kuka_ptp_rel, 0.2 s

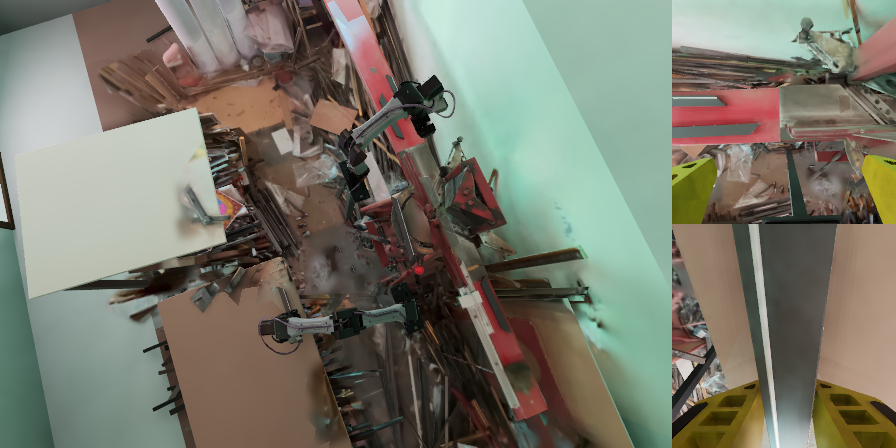R joints 166 154 133 -68 5 -104, -489 -167 -43, 2 9 -100, -100 1 -2, 27. L joints 13 78 97 -83 7 11, 278 351 296, 45 -2 -89, 0 -100 2, 94. Camera -248 -97 1397, 7 17 -98, 93 -36 0

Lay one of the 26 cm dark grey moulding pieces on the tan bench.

R: PTP_REL {A1 -0.16, A2 0.24, A3 -0.61, A4 0.93, A5 0.00, A6 -0.17}
R: GRIP(0.0)
